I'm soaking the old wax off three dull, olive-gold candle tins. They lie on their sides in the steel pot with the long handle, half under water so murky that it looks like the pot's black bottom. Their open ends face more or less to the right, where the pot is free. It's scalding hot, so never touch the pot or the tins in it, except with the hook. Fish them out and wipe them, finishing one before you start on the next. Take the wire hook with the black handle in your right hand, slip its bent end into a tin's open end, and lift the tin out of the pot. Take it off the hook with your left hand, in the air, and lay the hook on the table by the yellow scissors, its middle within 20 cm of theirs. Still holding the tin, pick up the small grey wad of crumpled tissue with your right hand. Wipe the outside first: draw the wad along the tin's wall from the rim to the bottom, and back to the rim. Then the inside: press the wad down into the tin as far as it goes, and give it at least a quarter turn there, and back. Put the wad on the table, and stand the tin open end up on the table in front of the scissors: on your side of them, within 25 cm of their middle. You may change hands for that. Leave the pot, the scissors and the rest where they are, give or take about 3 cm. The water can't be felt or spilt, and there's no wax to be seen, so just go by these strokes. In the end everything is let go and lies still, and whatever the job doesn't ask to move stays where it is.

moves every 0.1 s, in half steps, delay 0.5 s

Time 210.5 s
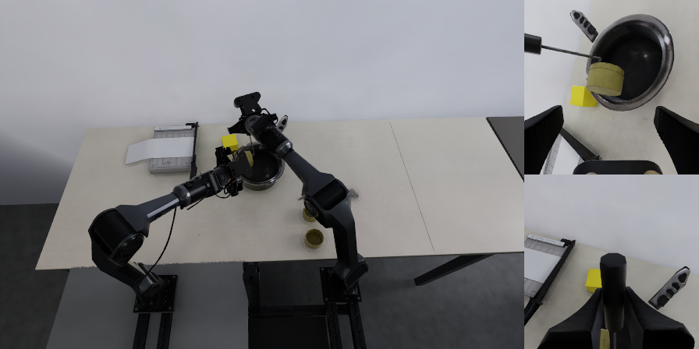C558 R487687421474564572594499534022 L477707389523569568526563427094

R558470498514530502490 L533504524521502527500
R534482498508516501490 L526506525520500524500
R515492496503506499490 L526508525518498523500
R506496496 L526508525520498524500
R504498495 L518508515514500517500
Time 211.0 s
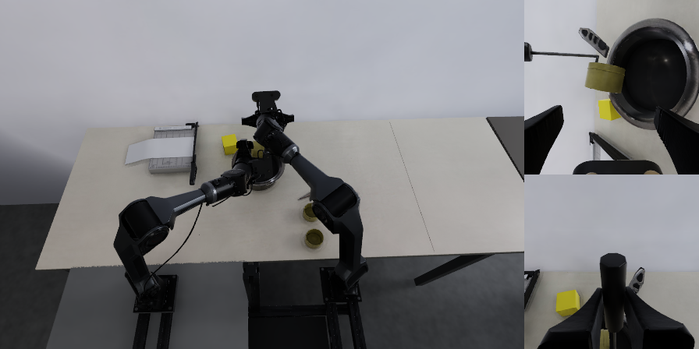C558 R502680423494554584600499507022 L488705396514562577503578437094

R503498497 L514508513511500514500
R503496497 L512508512510498511500
R503498497 L512508512511498514500
R503498497 L511510509511498514500
L511508509511498514500
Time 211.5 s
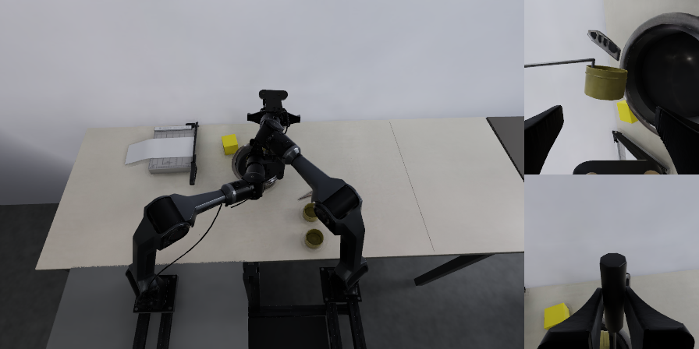C558 R508676423505549587600501495022 L495706402505552586487585449094

L511508509510498511500
L509506509509498509500
L505504502506498507500
L503502499505498504500
hold
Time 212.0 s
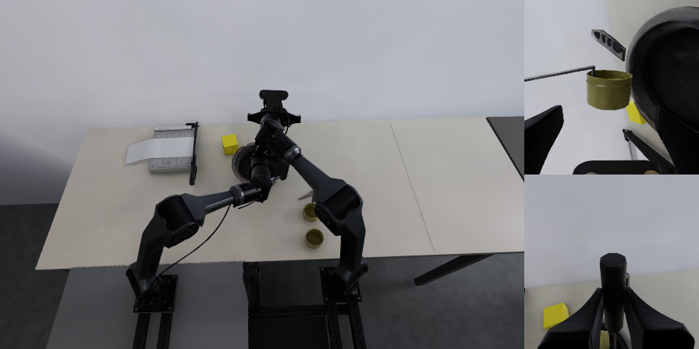C558 R509676423505549587600500494022 L497707405501546589481587455094

hold
L501504498
L501504498
hold
hold
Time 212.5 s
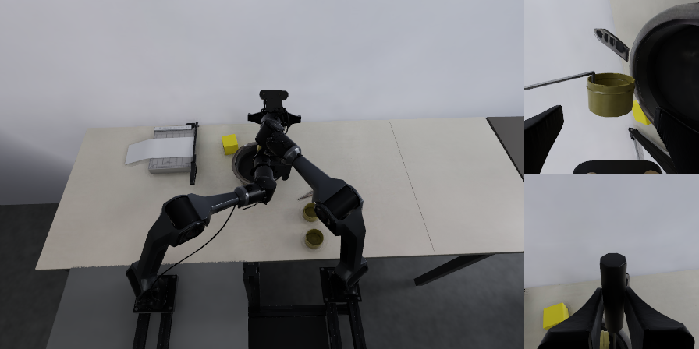C558 R509676423505549587600500494022 L499708406499542591477588459094

hold
hold
L504512526499500497500
L507524553499502493500
L510534575499502488500
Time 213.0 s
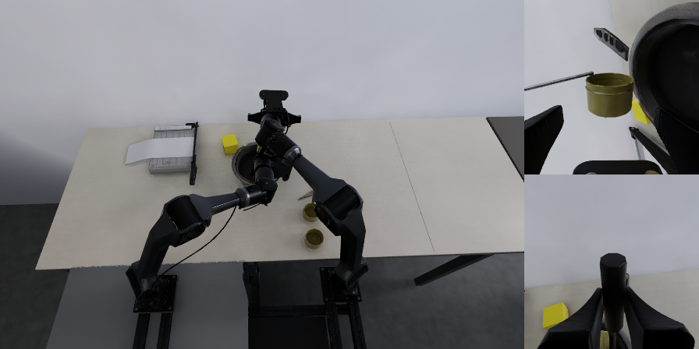C558 R509676423505549587600500494022 L499709406498541591476588459094

L504528559498502490500
L504522546498502495491
L503516537497502497491
L508510526499504497485
L505508513498504499489
L501506507498502499494
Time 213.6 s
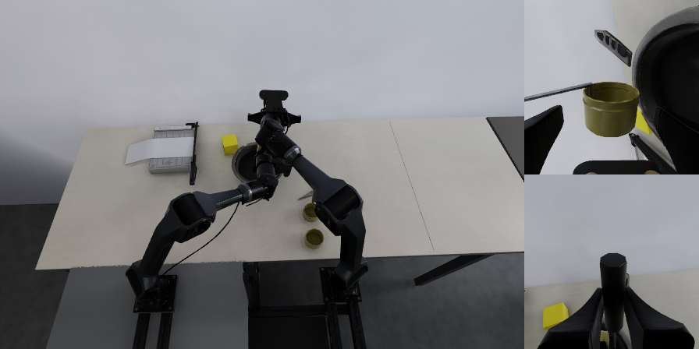C558 R509676423505549587600500494022 L500712413499541591479589460094

L500502504
L500502504
L500502504
L500502504498502499460
L501500503497502501460
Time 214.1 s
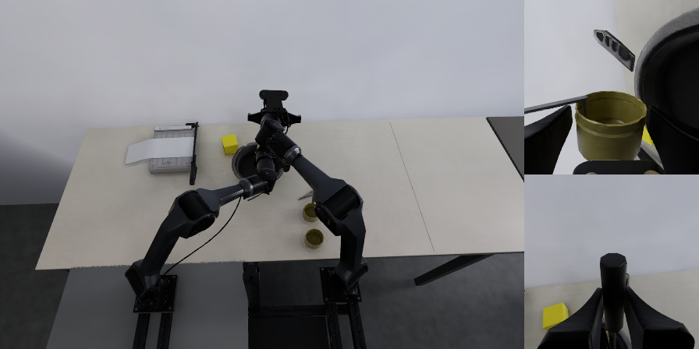C558 R509676423505549587600500494022 L501715418500541591481589459076

L500500500499502502460
L500500500500500500460
L500500500498500499460
L500500500498500499460
R504508500 L494500499
R512516499 L487498501
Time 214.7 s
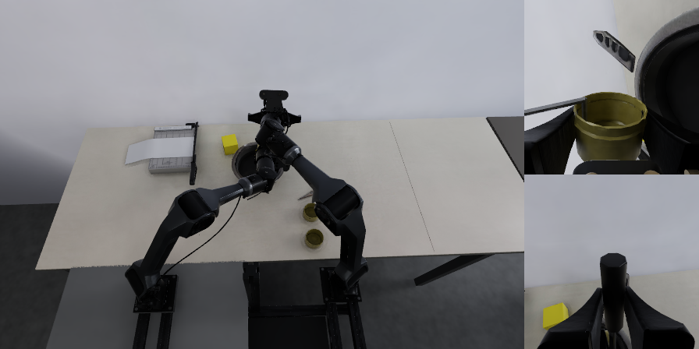C558 R509676423505548587600500494022 L501715419500542591480589459061

R529520498 L471494502499496502490
R545520498 L454490504499492502490
R561518497498498495490 L434484495498490504490
R568518496493498486490 L417480484498486505490
R569518494488496479490 L409478479495486506490
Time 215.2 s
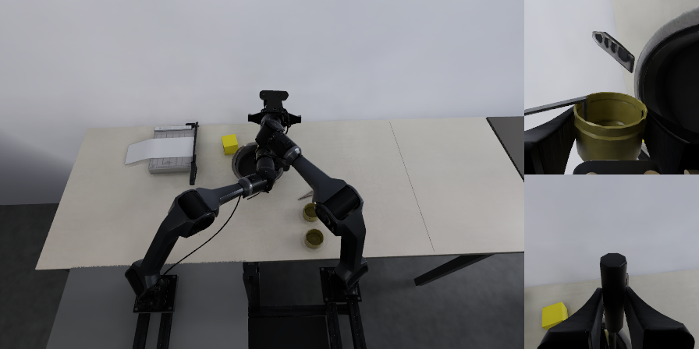C558 R509677422505549587600499495022 L501715419501542591480589459061

R546514495490496484490 L433482483498488505490
R542526486486494483490 L434486470494492504490
R542540475481492478490 L432490456489494504490
R537538477482492481490 L440494458490496502490
R540546470477490479490 L472498461484506491490
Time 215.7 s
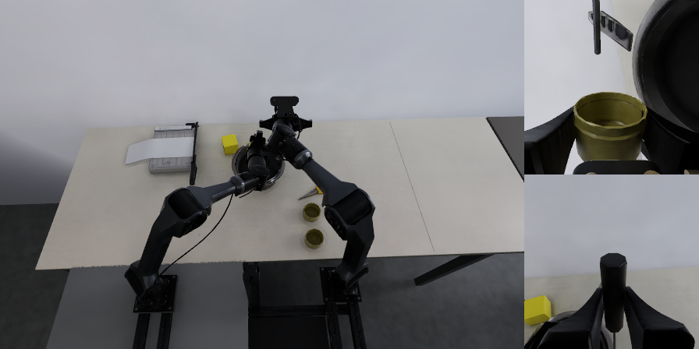C558 R520681420508551586600493495022 L491713418496544590480587456061

R541554462474486475490 L498506462480516482490
R533542471480490482490 L507508470482516485490
R535546467478490481490 L518512471482518481490
R538552464475488478490 L523514469479520478490
R531542470480490482490 L516512474484516482490
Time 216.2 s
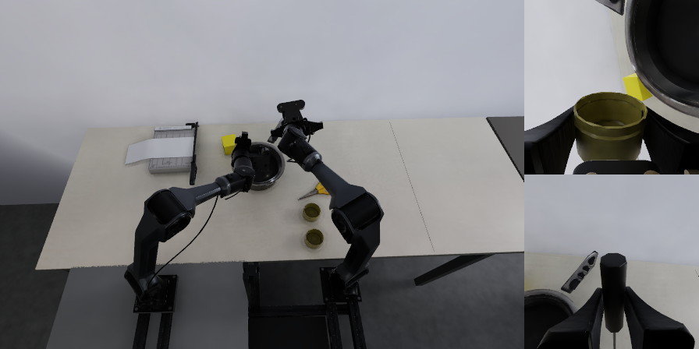C558 R529686416512558581597477502022 L478710412492549587481585451061

R535548465475488482490 L522512470486518478490
R540554461473486481490 L527512468486520474490
R533544466478490486490 L523510473488518479490
R536548464476490485490 L526510472487518475490
R538552460473488481490 L528512467486520472490
